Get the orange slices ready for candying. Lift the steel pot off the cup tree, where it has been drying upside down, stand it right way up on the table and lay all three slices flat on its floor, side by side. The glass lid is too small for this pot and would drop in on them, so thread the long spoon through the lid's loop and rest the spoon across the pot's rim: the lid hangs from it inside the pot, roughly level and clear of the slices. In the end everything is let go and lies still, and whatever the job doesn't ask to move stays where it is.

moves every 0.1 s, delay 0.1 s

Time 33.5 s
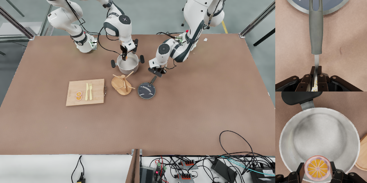C571 R468705399488599502487500401055e386570437 L544727372506599509418500557008e599575421

L503497501
L504499502
L505501503
L504501502
L502501501
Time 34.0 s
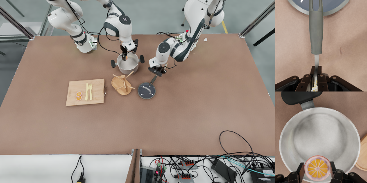C571 R468705399487599502487500401055e386570436 L544726371507599508418501557008e599575422

hold
hold
hold
R498509499
R497518498
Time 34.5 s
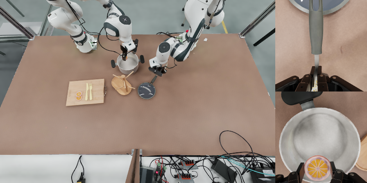C571 R468705399487599502487500401055e387570436 L545726372507599508418501557008e599575422

R495537498
R494554498
R493566500
R492572503
R494562504
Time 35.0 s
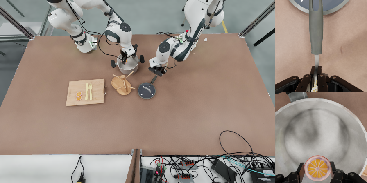C571 R466719397486599501487499401055e392574429 L545726372507599508418501557008e599575422

R496549505
R499531504
R501517502499501497490
R503506501499500497490
R504500500499500497490
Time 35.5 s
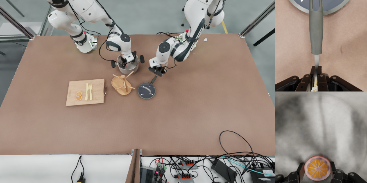C571 R463736398486599503487501401055e399581420 L545726372507599508418501557008e599575422

R503499501
R502499501
R502499501
R502499501
hold
hold
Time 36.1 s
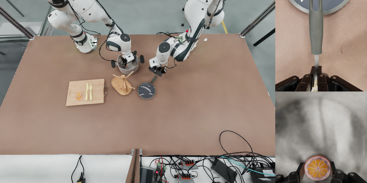C571 R464736398487599502487500401055e399581421 L545726372507599508418501557008e599575422

R497500502
R497500501
R498499500
R498499500
R498499500
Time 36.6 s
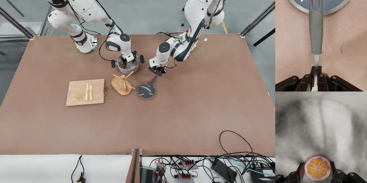C571 R465737398488599502487500401055e399581421 L545726372507599508418501557008e599575422

R499498500500500500514 L498502497
R500498500500500500513 L496503495
R500498500500500500513 L494505492500501500491
R500498500500500500508 L492506489
R503492500 L491507487
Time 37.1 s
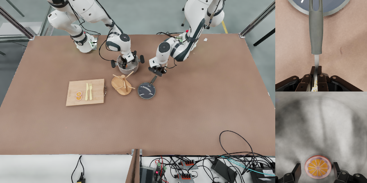C571 R464737398488599502487501401068e399581421 L544726371506600507418501557008e599575422

R505486499 L490509486
R509468499 L491510486
R513452499 L491511485
R514427499 L492510485
R514409499 L493509485502501498491
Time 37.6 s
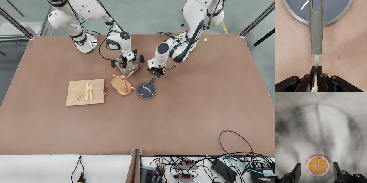C571 R467731398489599501486499401068e397579424 L541726367505600506418501557008e598576420

R502403492501500500500 L493509485502501498491
R491406487501501500500 L493509485502501498491
R467421475501506500500 L492509484503501498491
R449436467501511499500 L491509483503501498491
R433455459501519498500 L491509482503501498491
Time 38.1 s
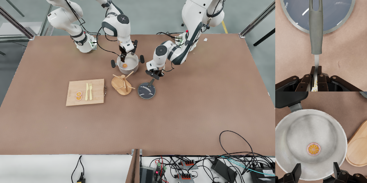C571 R465699391488599499480497402068e383569438 L538726363505600506418501557008e596578418

R423469455501524497500 L490509482502501498491
R418481454500528497500 L489509481502502499491
R418488456500529496500 L489508481502502499491
R421494456500530496500 L490508481502502498491
R425498456499532495500 L490508481502502498491
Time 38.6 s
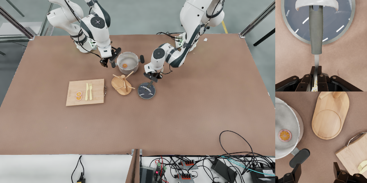C571 R435690371490599500448494415068e371565448 L534726358505600506418501557008e594580415

R428502454499533495500 L489508481502502498491
R430505453498533495500 L489508480502502499491
R430507451498533495500 L489508480502502499491
R430510449498533495500 L489508480502502499491
R430514447499533495500 L489508481502502499491
